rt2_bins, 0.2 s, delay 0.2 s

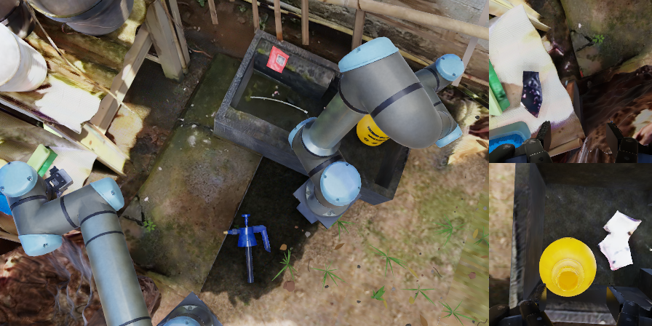R 39 -721 297, 7 6 -100, 90 43 9, 69. L 490 328 538, 4 18 -98, -100 1 -4, 64. Camera 23 51 1727, 17 -16 -97, -69 -72 0

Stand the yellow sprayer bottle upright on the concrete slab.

0 128 127 113 128 128 128 50 128 128 128 128 128 128 69
